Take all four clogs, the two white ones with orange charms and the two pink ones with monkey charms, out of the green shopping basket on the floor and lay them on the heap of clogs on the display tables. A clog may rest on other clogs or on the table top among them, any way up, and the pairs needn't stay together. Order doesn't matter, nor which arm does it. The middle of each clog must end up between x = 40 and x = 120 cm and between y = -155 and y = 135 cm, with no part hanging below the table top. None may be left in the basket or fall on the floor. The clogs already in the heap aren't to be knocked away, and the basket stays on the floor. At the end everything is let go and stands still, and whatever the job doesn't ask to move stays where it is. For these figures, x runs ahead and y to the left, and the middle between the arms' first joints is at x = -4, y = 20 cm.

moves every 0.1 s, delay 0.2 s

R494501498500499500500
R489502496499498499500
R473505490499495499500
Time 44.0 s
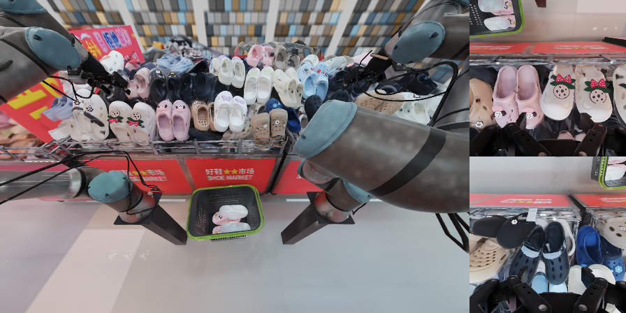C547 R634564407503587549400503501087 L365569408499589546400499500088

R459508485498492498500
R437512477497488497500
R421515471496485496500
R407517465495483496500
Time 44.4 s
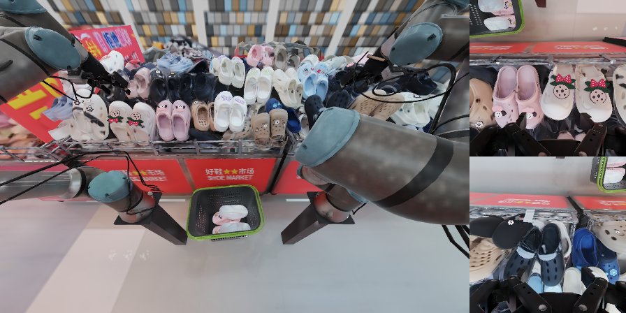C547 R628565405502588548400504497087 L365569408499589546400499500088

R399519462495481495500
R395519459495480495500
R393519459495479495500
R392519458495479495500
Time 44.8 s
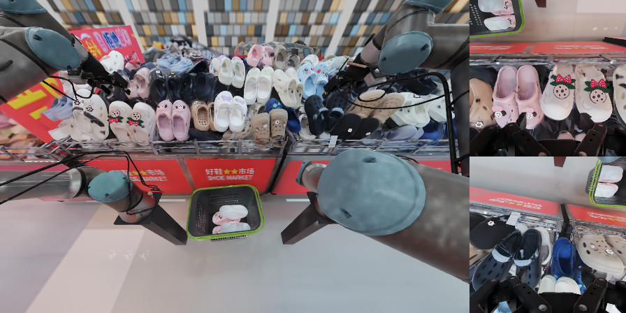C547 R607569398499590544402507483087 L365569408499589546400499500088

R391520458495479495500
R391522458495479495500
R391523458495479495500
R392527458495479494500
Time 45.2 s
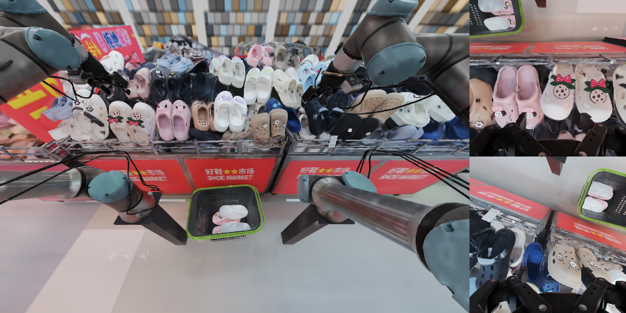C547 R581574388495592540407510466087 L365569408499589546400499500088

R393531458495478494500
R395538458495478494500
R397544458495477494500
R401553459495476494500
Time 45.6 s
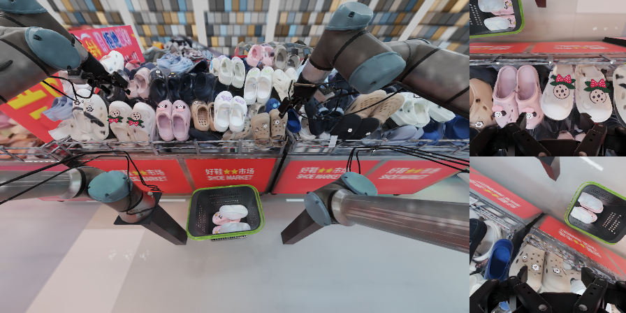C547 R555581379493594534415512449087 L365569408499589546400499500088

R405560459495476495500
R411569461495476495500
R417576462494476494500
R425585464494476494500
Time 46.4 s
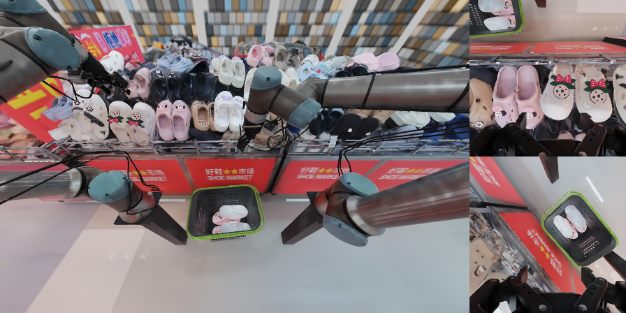C547 R512612361491597522443513419087 L365569408499589546400499500088

R460609475494477495500
R465612476494478495500
R469613478494478495500
R472614478495479495500
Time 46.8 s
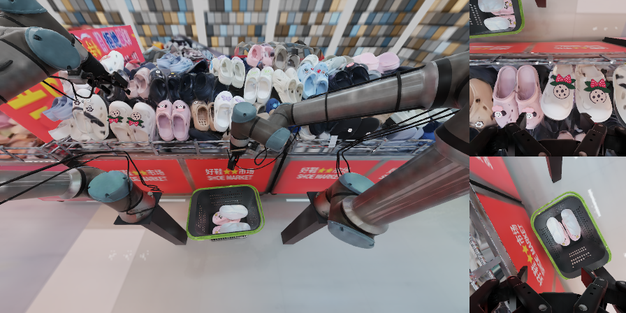C547 R500637354492599515460511409087 L365569408499589546400499500088

R473614479495479495500
R474615479495479495500
R474615480495479495500
R474614480495479495500
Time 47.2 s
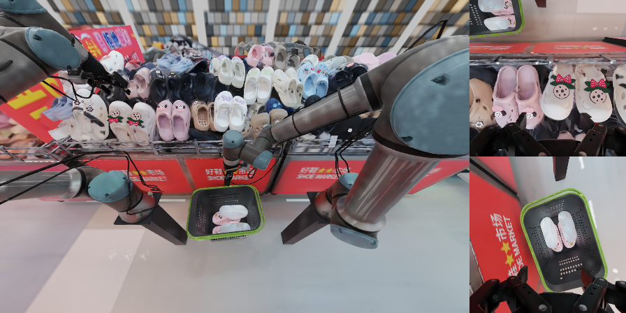C547 R492664349494599509478508403087 L365569408499589546400499500088

R474612481495479495500
R477602482495481496500
R480592484495483496500
R484572487496487497500
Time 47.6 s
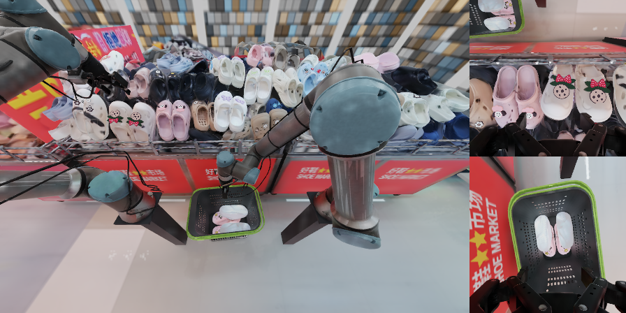C547 R486692345497600504495504400087 L365569408499589546400499500088

R488554491497490498500
R492535494499494499500
R495521496499496499500
R497511498
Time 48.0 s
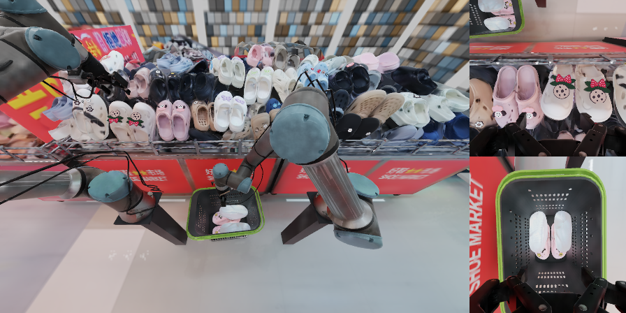C547 R482710342500600500507500400087 L365569408499589546400499500088

R498505499
R499502500
R499501500
hold
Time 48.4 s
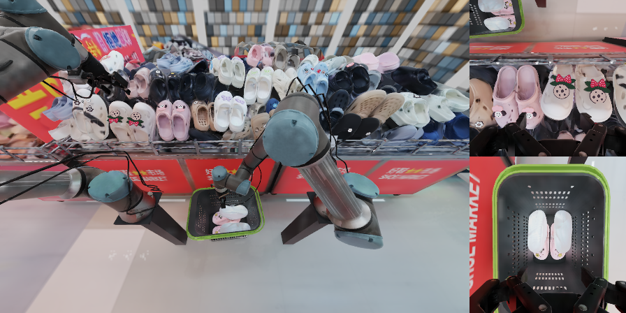C547 R481714341500600500510500400087 L365569408499589546400499500088

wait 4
R500505500501501500500
R499511501502502500500
R498526504505504499500
R496540506508506497500
R494559509511508496500
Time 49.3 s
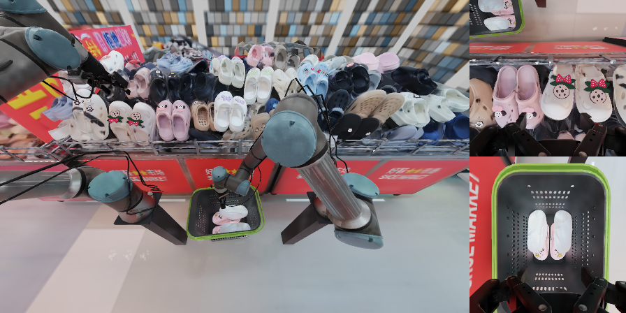C547 R481715341501600500510500400087 L365569408499589546400499500088

R493573511513510495500
R492584513515511494500
R491590513516512494500
R491594514516512493500
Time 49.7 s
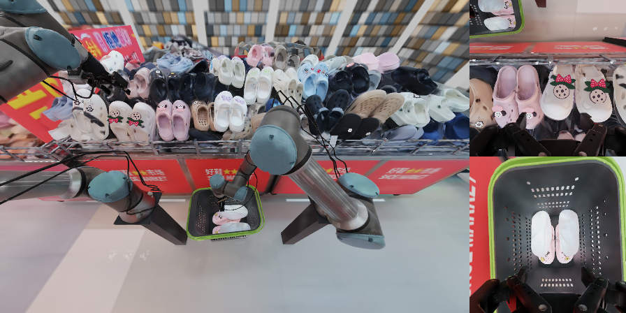C547 R480728343504600508504508400087 L365569408499589546400499500088

R491595514517512493500
R492596514517512493495
R492596513517513493495
R492596513517513493493
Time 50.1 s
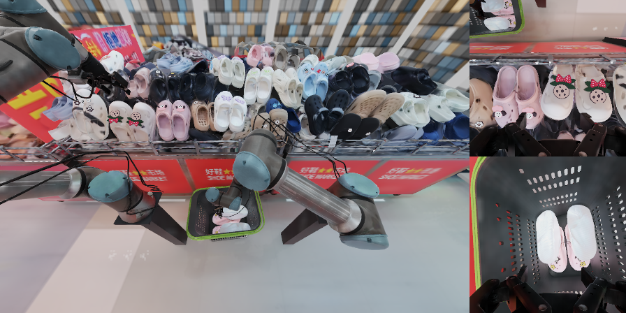C547 R477750346511597520495521402087 L365569408499589546400499500088

R492596513517513493490
R493596513517513493495
R493595513517512493500
R494588512516511494500
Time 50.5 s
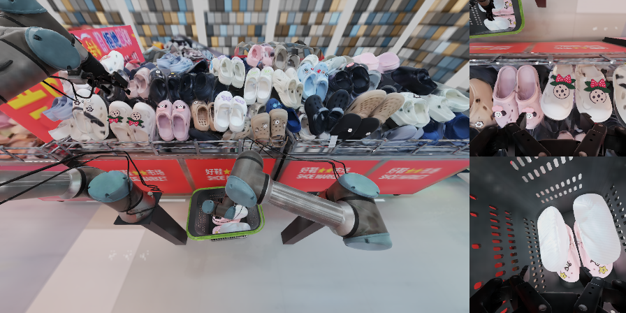C547 R475773349520593532486535407082 L365569408499589546400499500088

R494580511514510494500
R496563509511508495500
R497548507509506496500
R499531505506504498500
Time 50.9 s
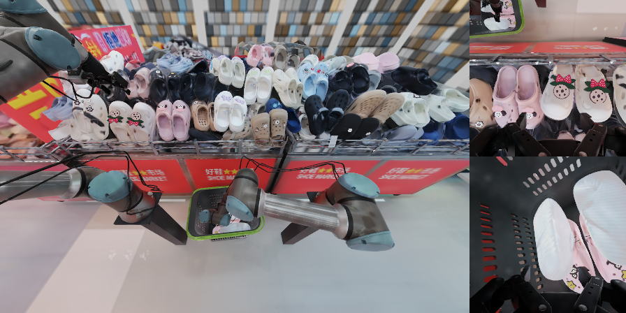C547 R473795352528586542480548414080 L365569408499589546400499500088

R499518503504503499500
R500509501
R500505501
R500502500
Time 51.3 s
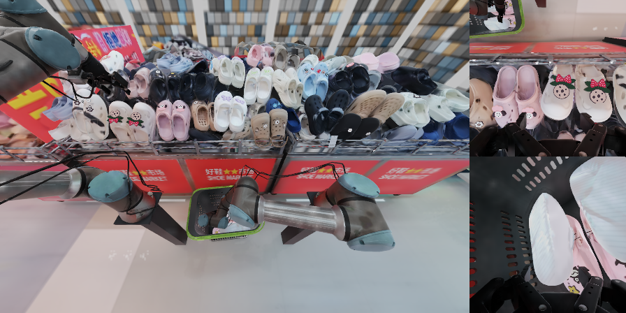C547 R473804354532583545478553418080 L365569408499589546400499500088

hold
hold
hold
hold
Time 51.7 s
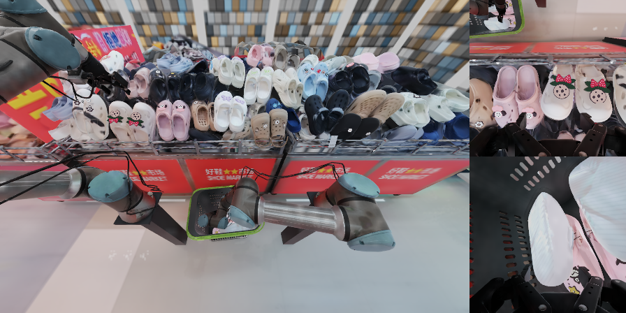C547 R473805354533583546477554419080 L365569408499589546400499500088

R502505502500501501493
R504510504501502501493
R508519508501503502490
R511527512501504502490
R512529514501503502493
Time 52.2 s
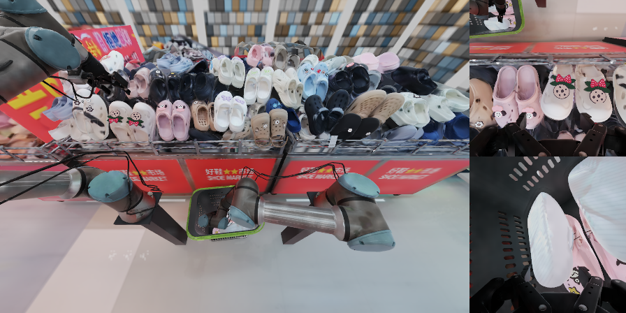C547 R473806354533583546476554419079 L365569408499589546400499500088

R511529515501503501500
R511527515
R510526515
R509523514
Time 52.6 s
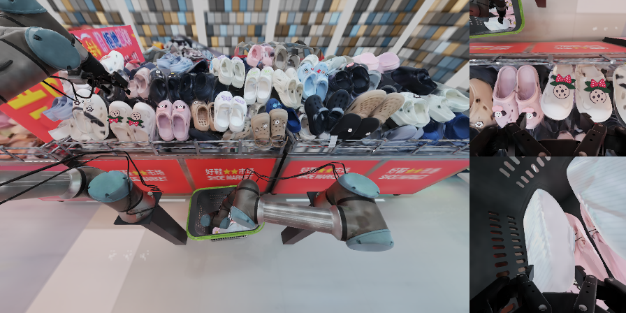C547 R476813357533583546473554420070 L365569408499589546400499500088

R508521512
R506515509
R504510506
R502505504500499501460
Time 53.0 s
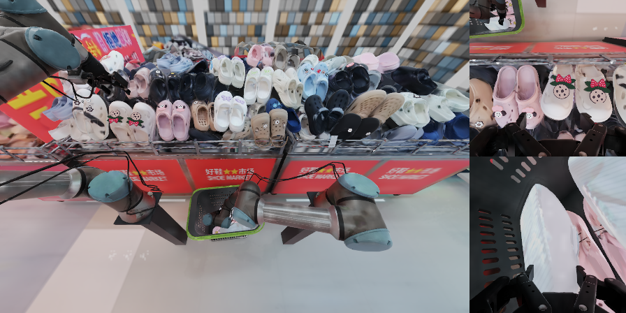C547 R478818360533583546473555421070 L365569408499589546400499500088

R501502502500499501460
R500501502500500501460
R500500501
R501500500500500500460
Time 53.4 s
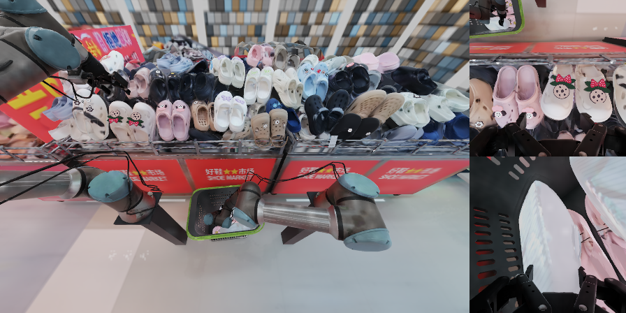C547 R479820361533583546473555421066 L365569408499589546400499500088

R501500499499500499460
R501494498499500499460
R500489498499500499460
R500477498500500500460
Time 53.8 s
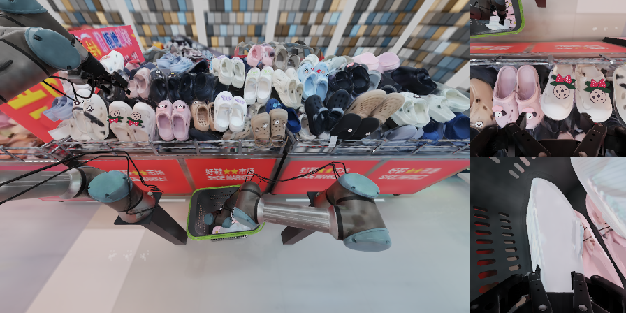C547 R479820361532583546473555421044 L365569408499589546400499500088

R498466498
R497456497499500501460
R496449496498500502462
R494436493495500505464
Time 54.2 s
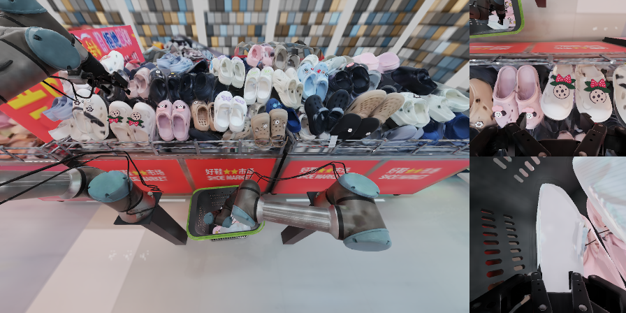C547 R480816361533583545473554420037 L365569408499589546400499500088

R493425491492501507464
R493412488488501509464 L505500499499498499500
R492401485486501511490 L509499497498496499500
R492393483484501512490 L523498493495490498500
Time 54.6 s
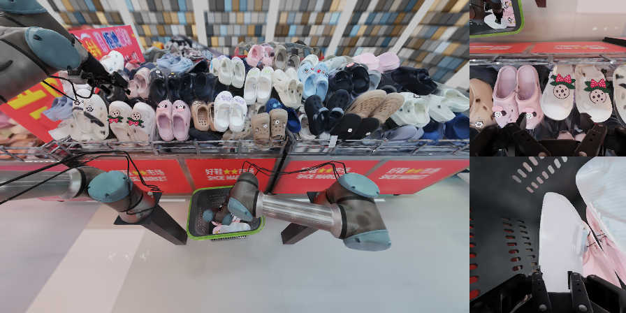C547 R479803359531585542471550419036 L365569408499589546400499500088

R493388482483501513490 L535497490493485496500
R494386483483502514490 L548496486490479495500
R496385484483502514490 L558495483489474494500
R498385487483502514490 L564495481487471493500
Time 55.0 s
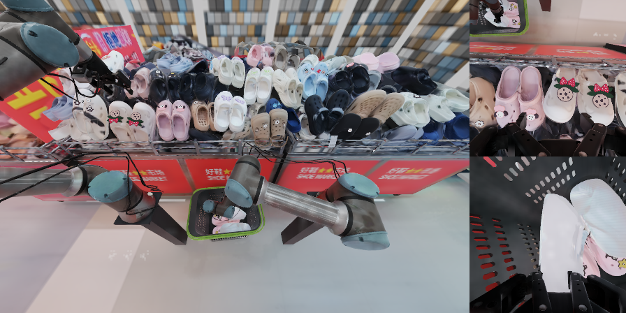C547 R477778355523593530466536413036 L370569407498591542400501493088

R501384489483501514490 L567494479487470493500
R504384492485501512490 L569494478486469493500
R506384494488501510490 L570494478486469493500
R510384497490501508490 L571494478486469493500
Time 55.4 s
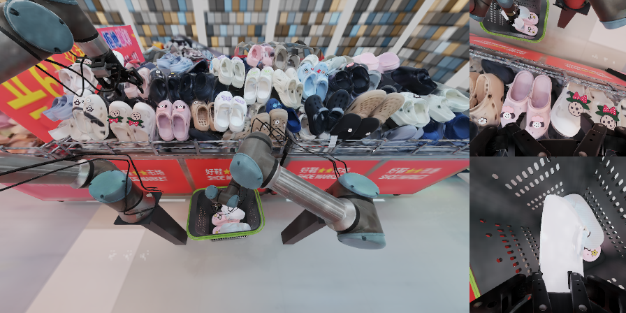C547 R477751352512598516462519410036 L385568403495595532405505470088

R513385499492501506490 L571494478486469493500
R515387501493501505490 L571494478486469493500
R517389503494500505490 L572494478485469493500
R517401504495500504490 L569494479486470493500
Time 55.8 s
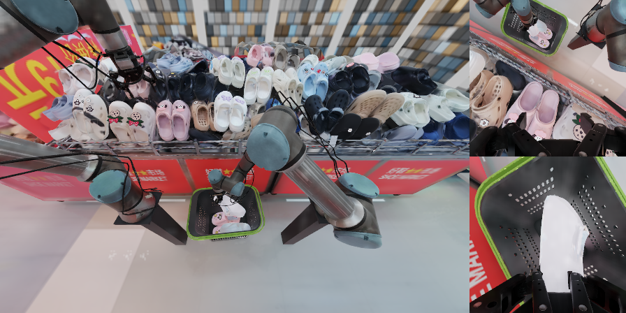C547 R479724351505600506460508409036 L402567397495598519416506446088

R516412505496500504490 L565494480486471493500
R513432504497500503490 L553495484489477495500
R510448503498500502490 L541496487491482496500
R506466502 L527498491495488497500
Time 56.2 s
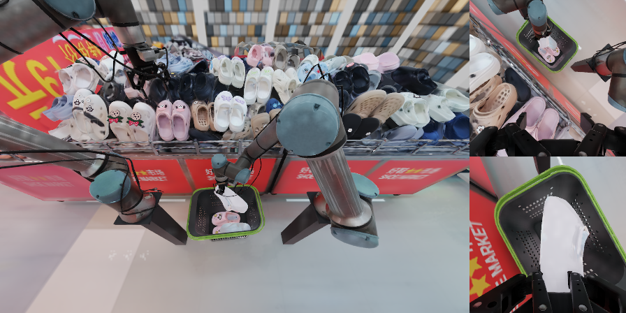C547 R483700352502600502460502409036 L418565392498600506433503426088

R503479501 L516499495497493498500
R501488501 L509499497498496499500
R500493501 L505499499
R500496501 L503499500
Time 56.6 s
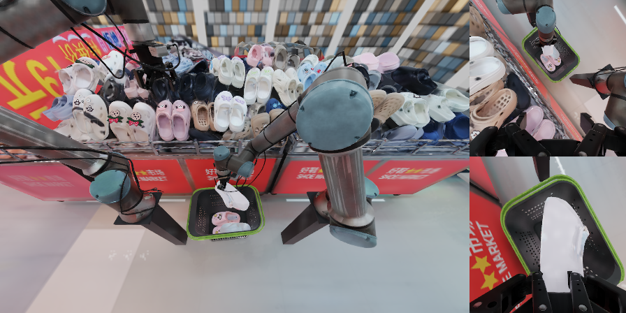C547 R485690352501600500460500409035 L426565390500600501442500419088

hold
hold
hold
hold
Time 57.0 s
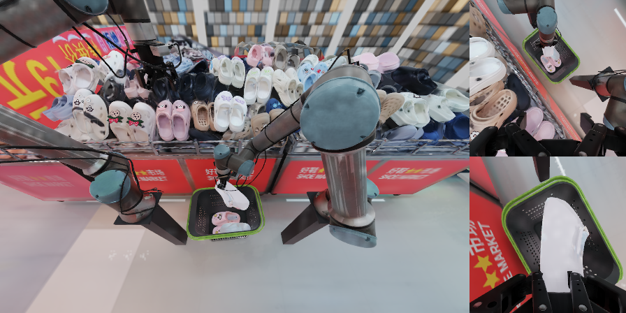C547 R485688353501600500460500409036 L427564390500600500443500418088

hold
hold
hold
hold
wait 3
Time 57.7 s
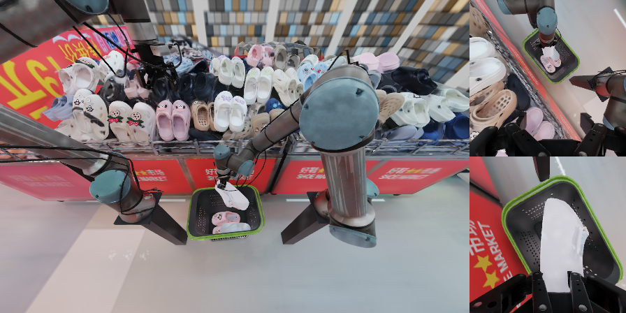C547 R485689353500600500460500409035 L427564390500600500443500418088

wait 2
R500494500
R501488500
R505471502501499500490
R507455503502497499490
R512433505503496498490
R516415506503494497490
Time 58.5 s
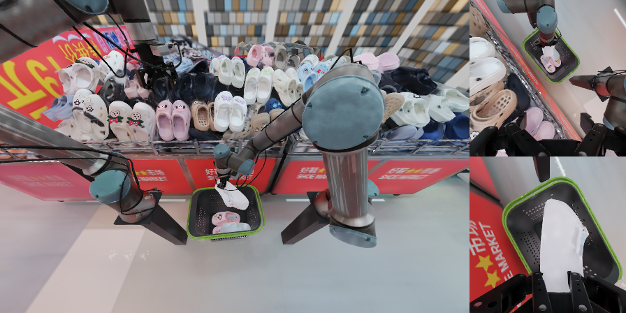C547 R486686353501600500460501408035 L427564390500600500443500418088

R518401507504494497490
R520391508504493497490
R521386509505493497490
R522384509505492497490
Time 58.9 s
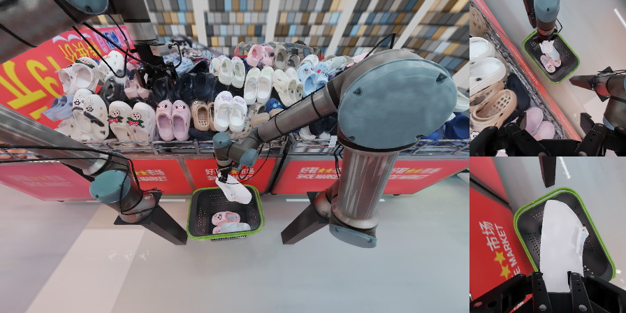C547 R489668354503600503464504407035 L427564390500600500443500418088

R522383509505492497490
R522382508505492497490
R522382508505493497490 L504503497
R523382508505493497490 L508505494500499500500
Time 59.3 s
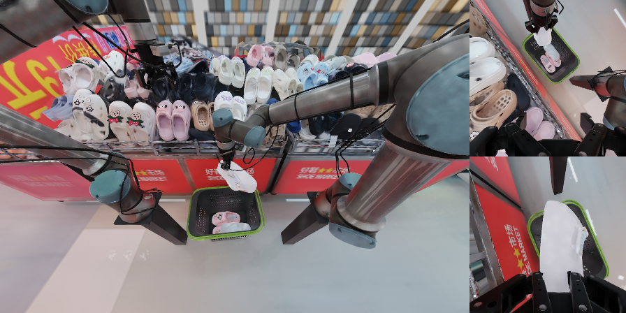C547 R494641356505600507470508405035 L427564390500600500443500418088

R523382509505493497490 L520513485499496501500
R524382510505492497490 L530519477498494501500
R527383514505492496490 L544532466497491501500
R530384518505492496490 L555543457496488501500
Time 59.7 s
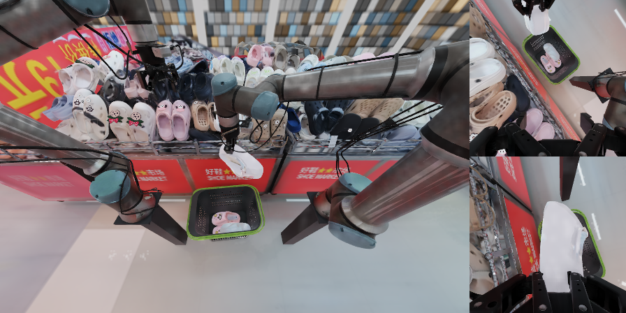C547 R498612358507599512476513404035 L429566388500600499444500417088

R535388526506492496490 L562556452496486501500
R539392533506491496490 L565565449495485502500
R545398543508488495490 L563575449495484502500
R549404550510485493490 L560582450495484502500
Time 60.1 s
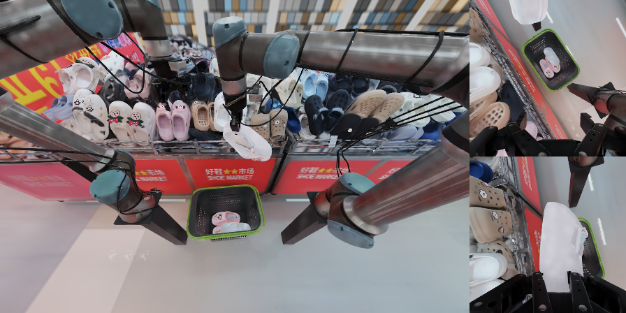C547 R505585363509598517483518403035 L441575379499600497452497412088

R555414560514478490490 L554589453494483502500
R559422568518473487490 L549594455494482502500
R562433576520469486490 L542599459494481502500
R565441582522467484490 L538603462494481502500
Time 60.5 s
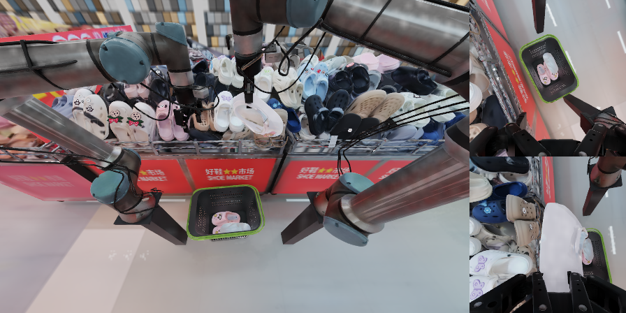C547 R516562375512596526497526404035 L456594368499600492464492407088

R566452587522466484490 L532606466494481502500
R568461590522467484490 L528608469494481502500
R569469593522468484490 L523610472494482502500
R570474594522469485490 L519611474494482502500
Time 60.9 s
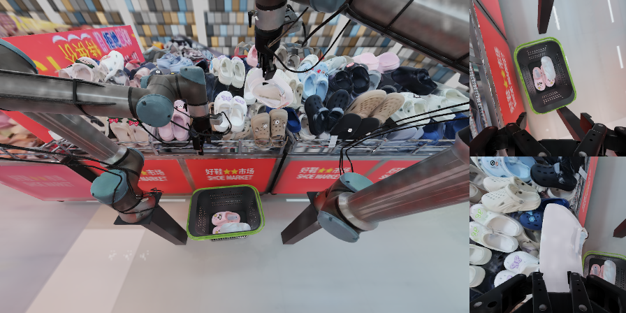C547 R531547394513588546526541413035 L466619359499599487480487403088

R570478595521469485490 L515611476494483502500
R570480595521469485490 L513612478494483502500
R570483596521469485490 L512612479494483502500
R570485596522469485490 L511613479495483502500
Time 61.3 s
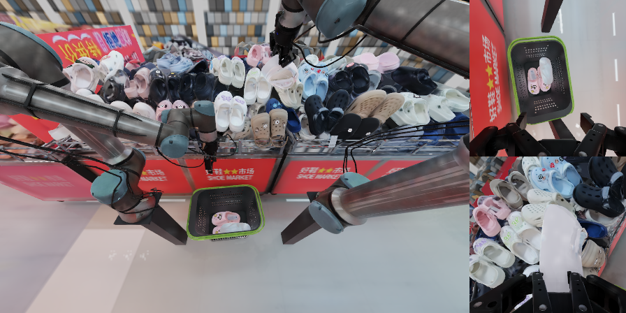C547 R547541417508577563553551432035 L472646352500598482495482402088

R570488595522470485490 L511613479495484502500
R569491594521471485490 L510613479495484502500
R567495590518475487490 L510613480495484502500
R565498587515479489490 L510613480494484502500
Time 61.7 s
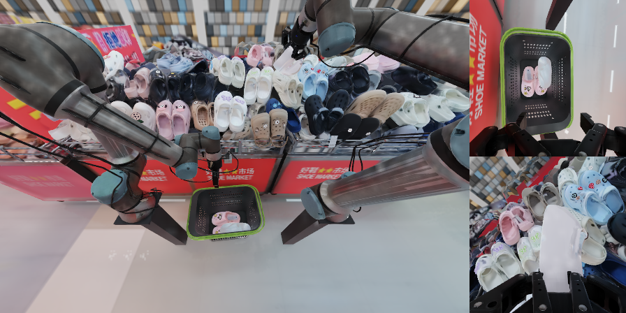C547 R563538441498565576573553457035 L475673348501597478509478403088

R563502585513482491490 L510613480494483501500
R562505583511484492490 L509613480494483501500
R561508583511485493490 L509614481495483501495
R561510582510486493490 L508614482495484502495
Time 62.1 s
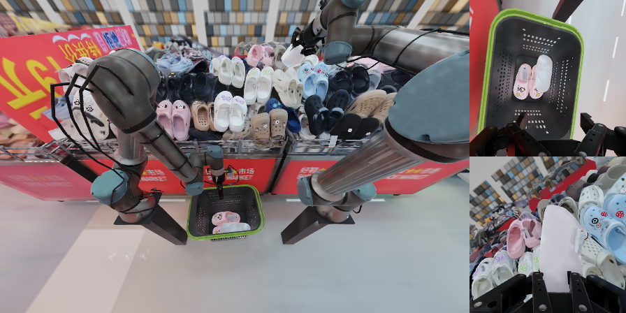C547 R578537463488555583584550479035 L478700343503596473522473406088

R556511576509487494490 L506612483494486501495
R552512570508488494490 L504610484494488501490
R541510555507491496490 L502607485492491500500
R532508543505493497490 L501604486492494500500
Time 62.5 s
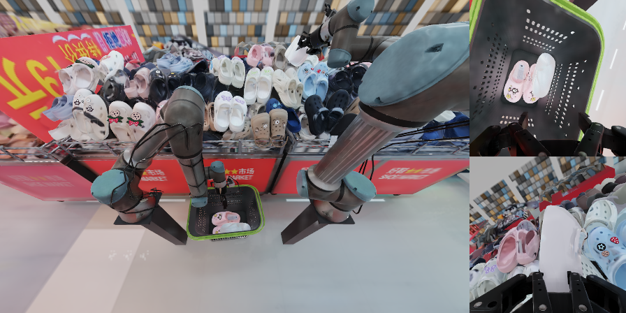C547 R592540482481549585588546493035 L481727339506595470535470411083

R521505528504495498490 L499602488491497499500
R513502516502497498490 L498601489491498499505
R507501509 L497600490490499498505
R504500504 L496600490490499498505
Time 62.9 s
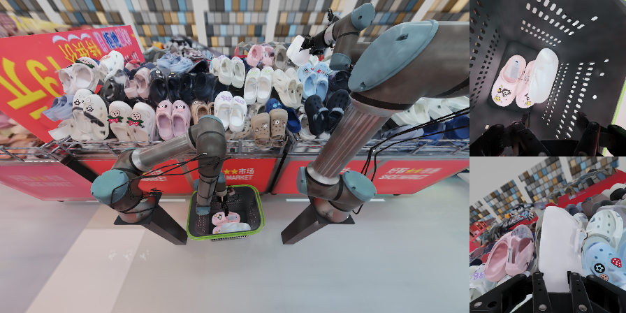C547 R601542494477546586590544501035 L481753335508593464540464416077

R502499502 L495600490490499498505
L495599491491499498500
L495592491491500498500
L495584492492500498500
